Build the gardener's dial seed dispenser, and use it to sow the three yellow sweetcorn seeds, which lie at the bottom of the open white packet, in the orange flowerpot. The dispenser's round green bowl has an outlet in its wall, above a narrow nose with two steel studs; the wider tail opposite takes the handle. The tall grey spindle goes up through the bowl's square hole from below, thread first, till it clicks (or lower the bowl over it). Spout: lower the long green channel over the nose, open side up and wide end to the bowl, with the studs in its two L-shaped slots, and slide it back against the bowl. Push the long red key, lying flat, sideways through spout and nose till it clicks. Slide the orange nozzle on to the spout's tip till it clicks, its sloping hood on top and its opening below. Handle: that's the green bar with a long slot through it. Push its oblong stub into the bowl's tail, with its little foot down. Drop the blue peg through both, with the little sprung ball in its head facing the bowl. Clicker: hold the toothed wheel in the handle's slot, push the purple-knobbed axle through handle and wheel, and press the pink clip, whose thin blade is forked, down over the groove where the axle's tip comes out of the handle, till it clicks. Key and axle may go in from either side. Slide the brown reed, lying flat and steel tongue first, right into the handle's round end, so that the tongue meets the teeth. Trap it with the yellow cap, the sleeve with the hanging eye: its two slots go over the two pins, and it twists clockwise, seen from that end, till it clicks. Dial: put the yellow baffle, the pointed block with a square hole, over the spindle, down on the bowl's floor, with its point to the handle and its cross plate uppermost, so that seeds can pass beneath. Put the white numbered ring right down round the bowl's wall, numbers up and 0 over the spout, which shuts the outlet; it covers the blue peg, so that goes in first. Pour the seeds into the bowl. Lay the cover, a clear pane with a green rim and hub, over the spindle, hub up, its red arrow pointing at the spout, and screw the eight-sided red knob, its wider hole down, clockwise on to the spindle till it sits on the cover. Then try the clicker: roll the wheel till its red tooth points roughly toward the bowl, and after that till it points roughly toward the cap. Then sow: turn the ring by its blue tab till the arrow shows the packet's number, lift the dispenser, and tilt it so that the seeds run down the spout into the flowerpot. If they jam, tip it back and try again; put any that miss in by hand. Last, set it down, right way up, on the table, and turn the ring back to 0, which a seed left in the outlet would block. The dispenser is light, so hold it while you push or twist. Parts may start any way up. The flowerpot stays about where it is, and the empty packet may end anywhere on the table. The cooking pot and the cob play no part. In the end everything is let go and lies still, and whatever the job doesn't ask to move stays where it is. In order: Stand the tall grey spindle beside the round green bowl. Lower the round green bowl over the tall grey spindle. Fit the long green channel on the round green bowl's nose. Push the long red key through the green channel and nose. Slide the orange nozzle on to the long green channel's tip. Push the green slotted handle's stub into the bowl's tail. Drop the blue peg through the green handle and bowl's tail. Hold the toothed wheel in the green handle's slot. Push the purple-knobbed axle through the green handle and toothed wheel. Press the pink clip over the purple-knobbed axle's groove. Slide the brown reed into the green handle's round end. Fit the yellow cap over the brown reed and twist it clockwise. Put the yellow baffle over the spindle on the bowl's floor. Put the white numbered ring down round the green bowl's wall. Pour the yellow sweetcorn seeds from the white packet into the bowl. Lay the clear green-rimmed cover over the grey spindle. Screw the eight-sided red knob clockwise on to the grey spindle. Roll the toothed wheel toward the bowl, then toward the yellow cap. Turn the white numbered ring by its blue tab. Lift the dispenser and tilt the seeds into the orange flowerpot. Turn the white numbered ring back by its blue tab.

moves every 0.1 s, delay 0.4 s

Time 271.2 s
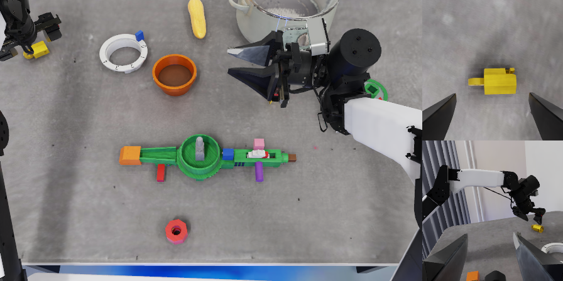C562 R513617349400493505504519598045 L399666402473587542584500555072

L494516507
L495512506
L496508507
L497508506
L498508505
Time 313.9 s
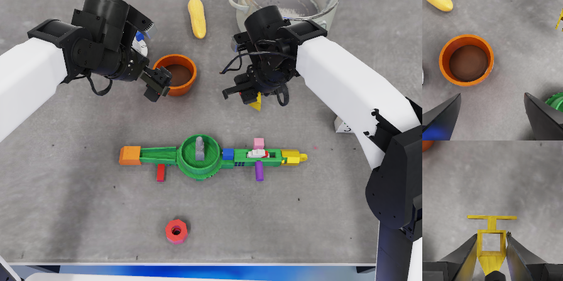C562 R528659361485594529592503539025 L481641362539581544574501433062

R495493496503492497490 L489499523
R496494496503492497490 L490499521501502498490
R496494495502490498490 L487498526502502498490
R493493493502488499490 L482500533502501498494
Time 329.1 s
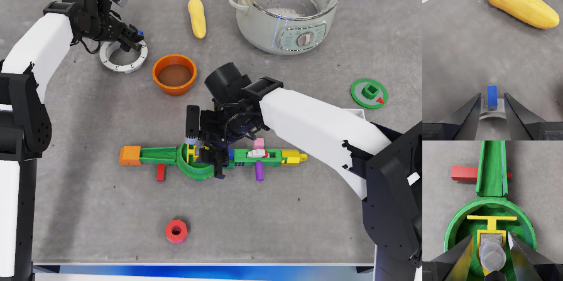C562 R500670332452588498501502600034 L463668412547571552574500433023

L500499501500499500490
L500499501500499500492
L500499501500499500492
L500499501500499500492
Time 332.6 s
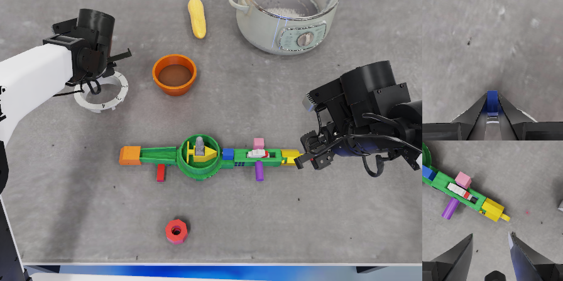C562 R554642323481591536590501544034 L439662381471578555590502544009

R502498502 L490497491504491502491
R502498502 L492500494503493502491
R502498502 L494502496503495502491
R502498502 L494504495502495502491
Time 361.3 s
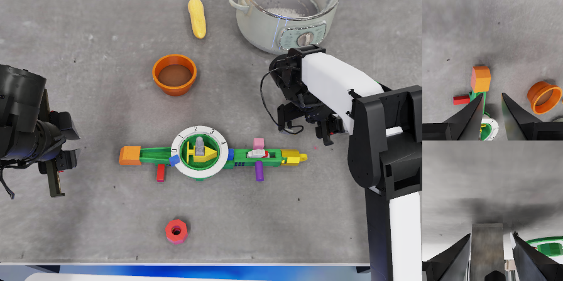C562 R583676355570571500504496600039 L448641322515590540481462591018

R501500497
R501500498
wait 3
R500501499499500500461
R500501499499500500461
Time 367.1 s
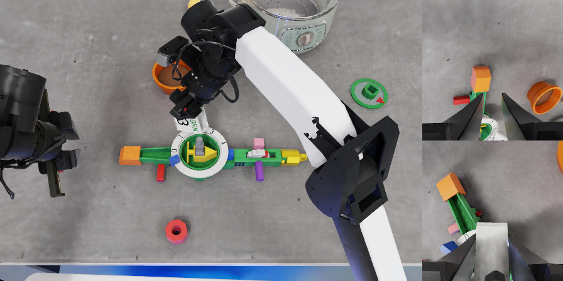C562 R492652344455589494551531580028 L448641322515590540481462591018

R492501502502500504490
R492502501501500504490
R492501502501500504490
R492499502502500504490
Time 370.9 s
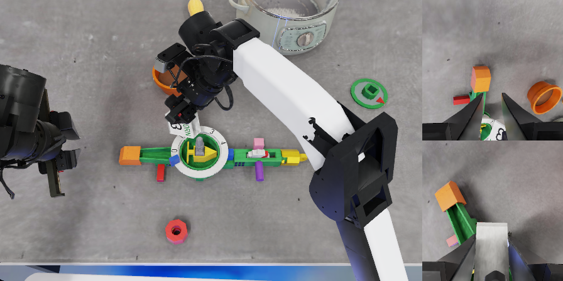C562 R489656344451587495551534579027 L448641322515590540481462591018

R498499501
R498499501
R498499501
R498499501
R498499501
R498499501
R498499501
R498499501
R499499502
R499500501
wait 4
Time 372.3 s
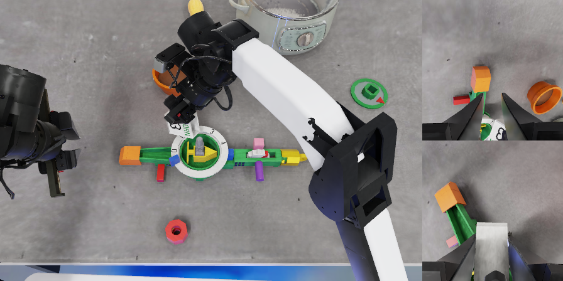C562 R488656344451587495551533579028 L448641322515590540481462591018

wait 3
R500499500503500505490
R501500500505500511490
R499496503507500516490
R498494506508500518490
R497494504507499514490
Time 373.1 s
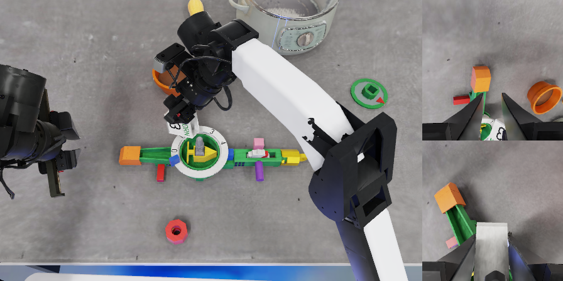C562 R488656344451587496551533579028 L448641322515590540481462591018

R497494503506499511490
R497495502505499510490
R499496502504500510490
R499496502504500509490
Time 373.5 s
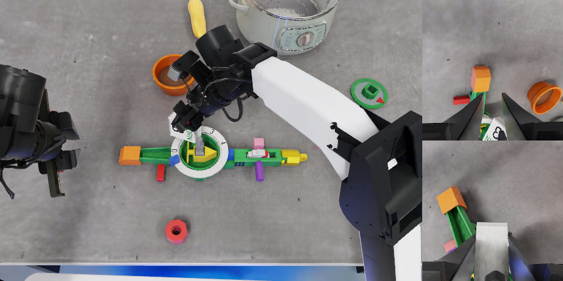C562 R489658344438578502546535581028 L448641322515590540481462591018

R500495502504500509490
R500494501504499509490
R500493501504499509490
R500492501504499509490
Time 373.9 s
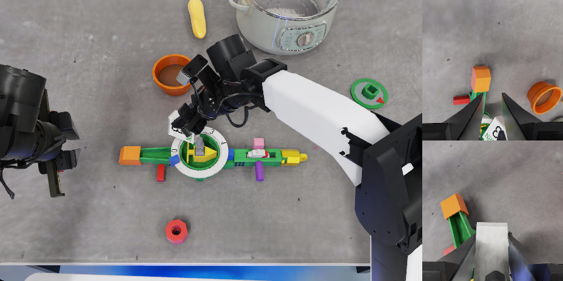C562 R489658344430571506542535583028 L448641322515590540481462591018

R500492502504500509490
R501492502504500509490
R501492501504499509490
R501491501504499509490
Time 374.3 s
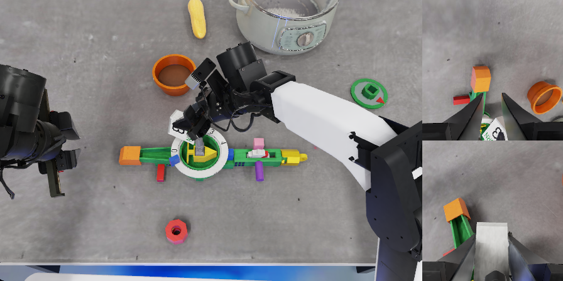C562 R490657343423563509539535585028 L448641322515590540481462591018

R501491500504499509490
R500492500505500509490
R500492501505500509490
R502491501505499511490
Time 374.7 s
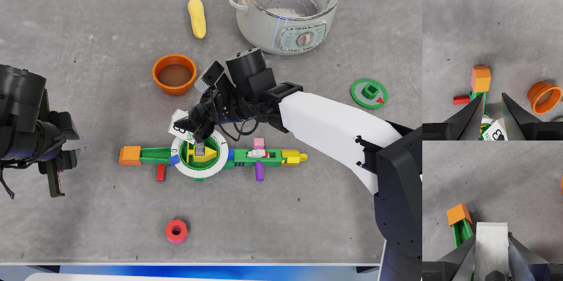C562 R490656343418556511536536586028 L448641322515590540481462591018

R503490500506499513490
R504490500507499514490
R503489500507499514490
R502491501505500509490
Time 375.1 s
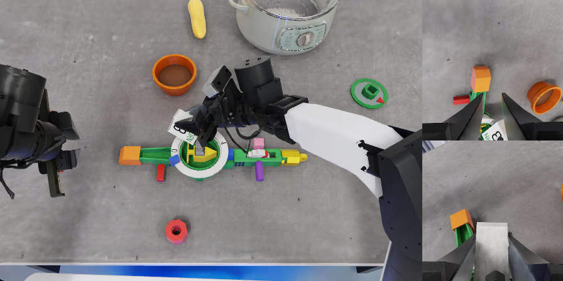C562 R490656343413548513533535588028 L448641322515590540481462591018

R500493501503500505490
R499497500
hold
hold
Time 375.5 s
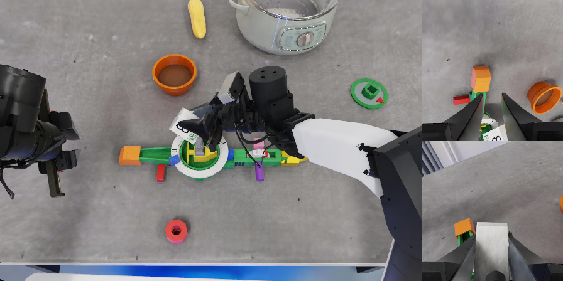C562 R492654343407532516527533590028 L448641322515590540481462591018

hold
hold
hold
hold
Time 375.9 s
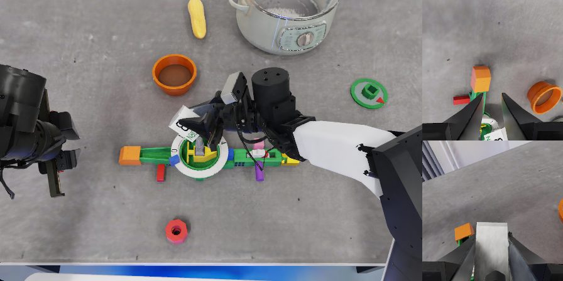C562 R492653343406529517527532591028 L448641322515590540481462591018

hold
R501485500
R501470501
R511472512502500495490
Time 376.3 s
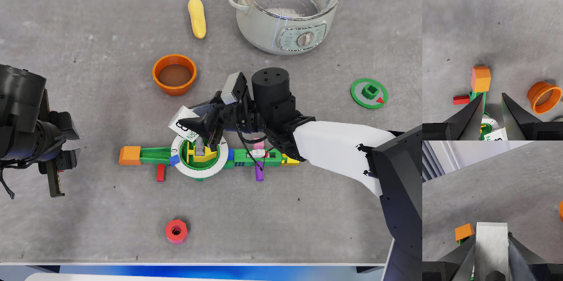C562 R492652343406529517526532591028 L448641322515590540481462591018

R522487522504500490490
R524502519502500489490
R522512517502499489490
R522517518503498489490
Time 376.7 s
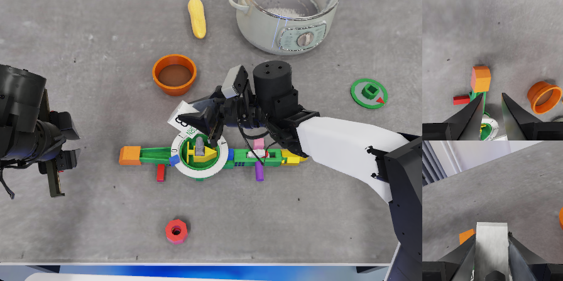C562 R492646344406529517526532591028 L448641322515590540481462591018

R527520522504498488490
R528520523504498488490
R527520523504497487490
R527520523504497487490
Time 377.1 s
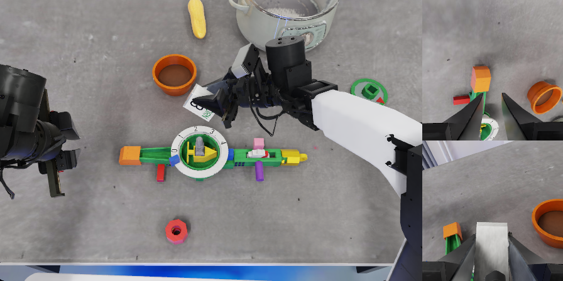C562 R500646351410540518529525592028 L448641322515590540481462591018

R527520522504497487490
R527520522504497487490
R527520521503497487490
R526521520503497488490
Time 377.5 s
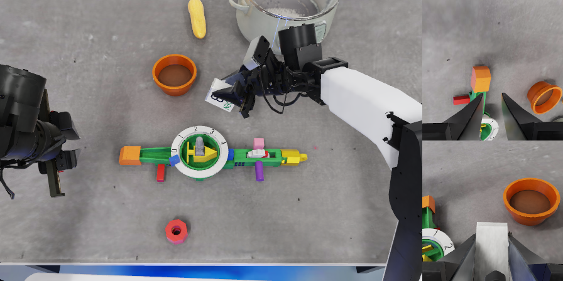C562 R510652361416551518530517594028 L448641322515590540481462591018

R524520517502497490490
R520518514501497491490
R512511507500498494490
R508511503500499496490
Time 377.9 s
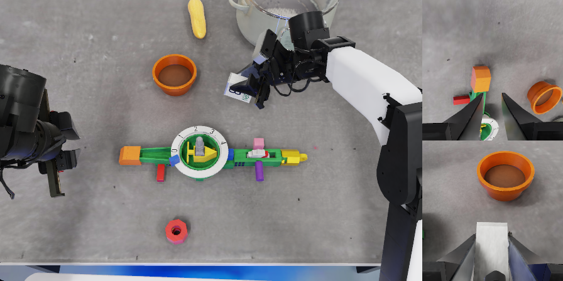C562 R519659370424562518528508596028 L448641322515590540481462591018

R507511503500499497490
R508513505500499497490
R507510504
R504509502
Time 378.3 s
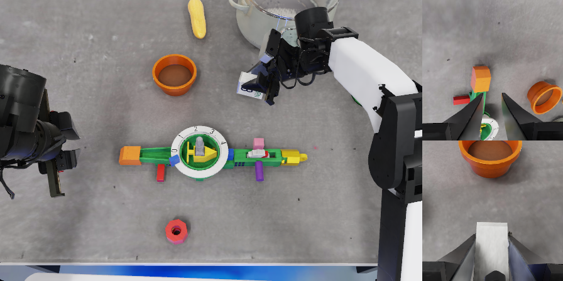C562 R525664374429569517526503596028 L448641322515590540481462591018

R502508500
R502508500
R502509500
R502510500
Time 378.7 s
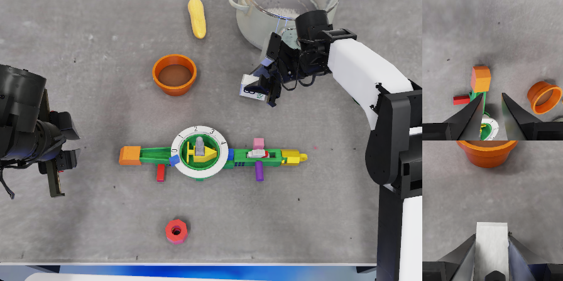C562 R527668376431570517525502597028 L448641322515590540481462591018

R502507500
R502503500
R502502499
R502502499
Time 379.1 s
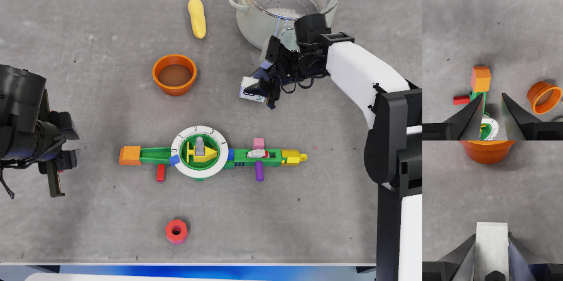C562 R527671376431570516525502597028 L448641322515590540481462591018

R502502499
R502501500
R502501500
R502501500
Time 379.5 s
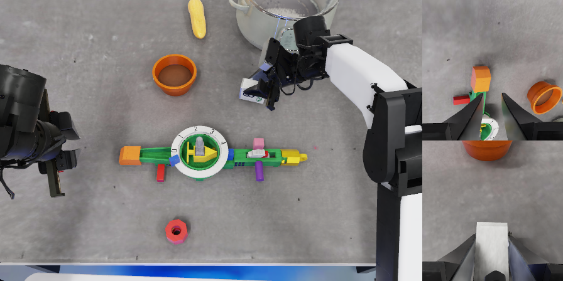C562 R527672376431570516525502597028 L448641322515590540481462591018

R502501500
R502501500
R502501500
R502501500
R502501499
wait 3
R500500499500500499514
R500500499500500499512
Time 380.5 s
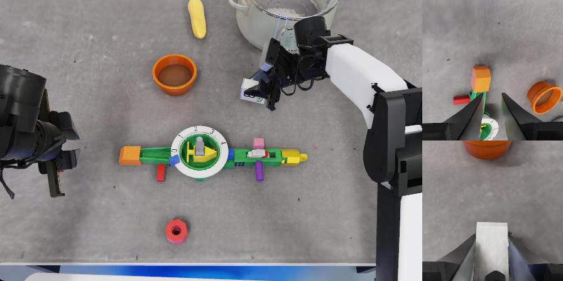C562 R528672376431570516525502597028 L448641322515590540481462591018

R500500499500500499510
hold
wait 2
R510488497
R520477495
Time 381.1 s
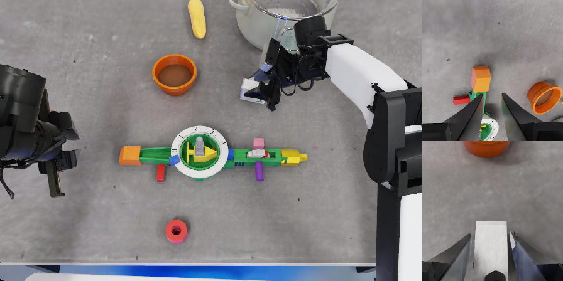C562 R528672376432571516525502597038 L448641322515590540481462591018

R533467496499502499500
R537464497497504498500
R538475498495506496500
R538488498494507494500
R539497499493507492500
R540499500494507492500
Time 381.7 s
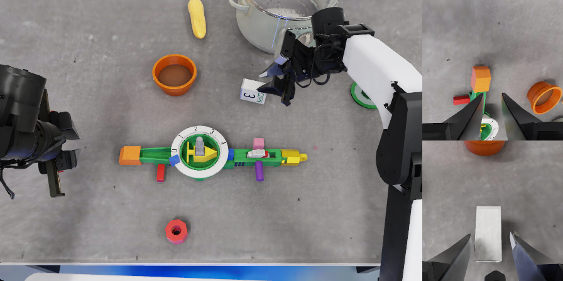C562 R537664375433573517527502596038 L448641322515590540481462591018

R540502500494508492500
R540504500494508492500
R540503501494508492506
R540502501495508492506
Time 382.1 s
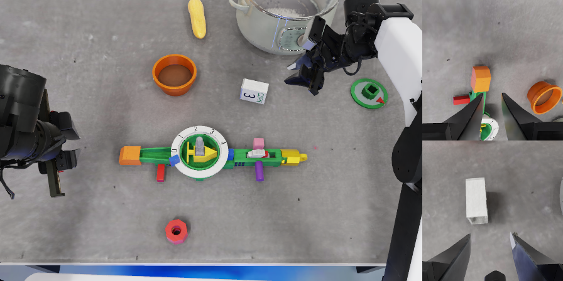C562 R551658375440578518536506593038 L448641322515590540481462591018

R540502500495509493500
R540502499495509493500
R540503500495509493500
R540503500495509492500
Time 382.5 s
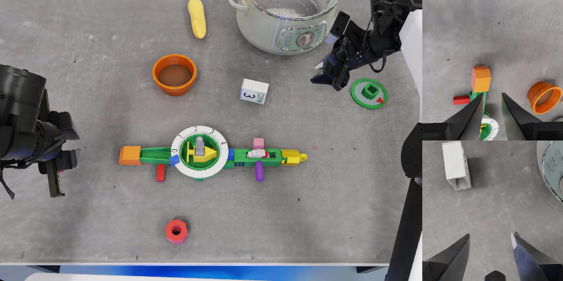C562 R566658376451585519546507588042 L448641322515590540481462591018

R540504500495510492500
R539504500495510493500
R536504500496509494500
R525504499497506496500
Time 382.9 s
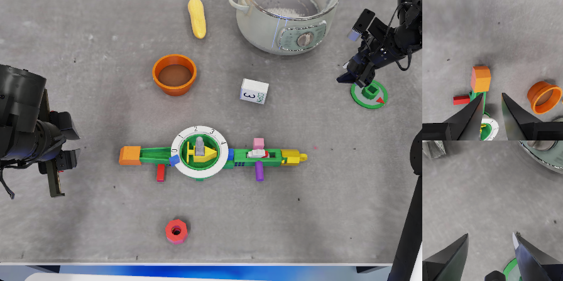C562 R582658376461590520556506583043 L448641322515590540481462591018

R519507499497505497505
R515510500498505497505
R515511499498505497500
R514509500499504497500
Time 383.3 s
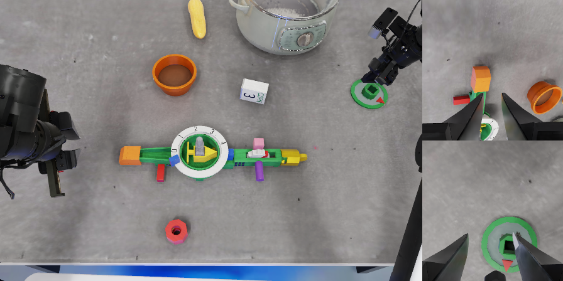C562 R596659376472594520565504576043 L448641322515590540481462591018

R511506502500503498500
R509506502500503499500
R508507502499503499500
R508507501499503499500
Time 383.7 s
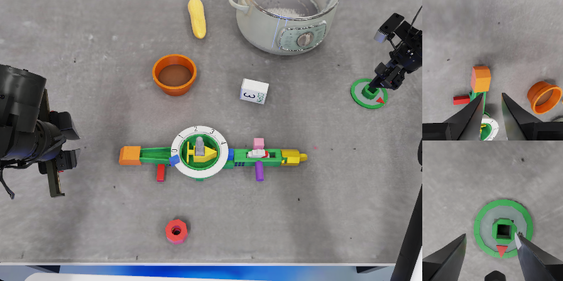C562 R601662375476595518568504573048 L448641322515590540481462591018

R508506500499503499500
R507505500
R505504501
R503503501
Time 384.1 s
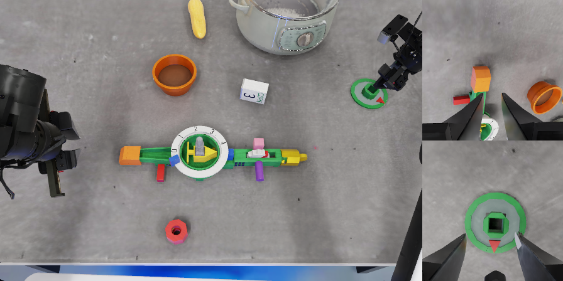C562 R604663376479596518571502571048 L448641322515590540481462591018

R501502501
hold
hold
hold
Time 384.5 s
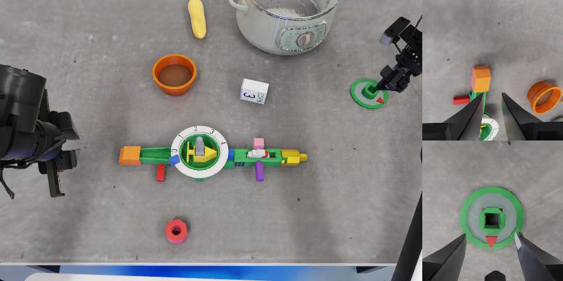C562 R606664376480596518572502570048 L448641322515590540481462591018

hold
hold
hold
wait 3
R498510502
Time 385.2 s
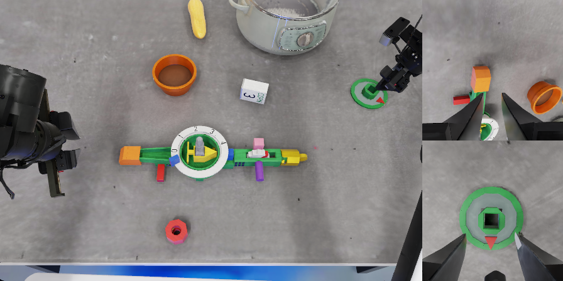C562 R606665376480596518572502569048 L448641322515590540481462591018

R496517504
R495517504
R495513505
R496512504
R497512503500499499500
R497510502
R497506501
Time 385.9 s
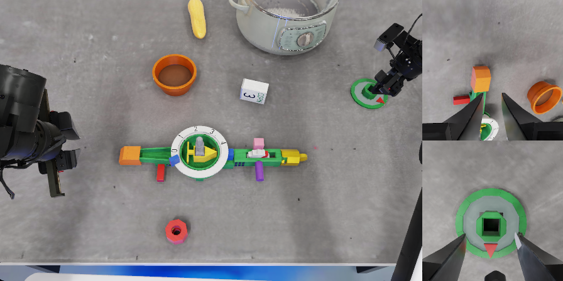C562 R605670377480596518572502569048 L448641322515590540481462591018

R497506501
R497507502
R497508502
R497508501
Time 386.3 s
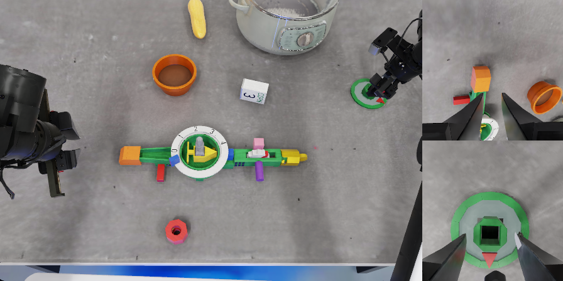C562 R605674378481596518572502569048 L448641322515590540481462591018

R498505501500499500460
R498502500500499500460
R498501500500499500466
R498501500500499500467
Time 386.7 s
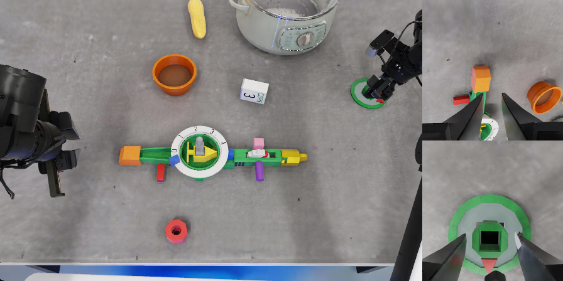C562 R604676378481596518572501569048 L448641322515590540481462591018

R498501500500499500467
R498501500500499500467
R498501500
R498501500
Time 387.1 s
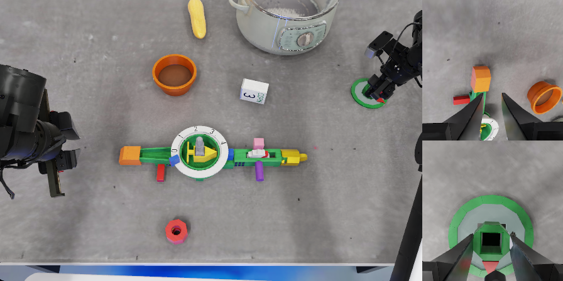C562 R604677378481596518572501569034 L448641322515590540481462591018

R498501500
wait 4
R499486499499502500490
R498471497499505500490
R496471494498512500490
R496478490497519500490
R495487490496523499490
R494492491497524499490
R495493493498524499490
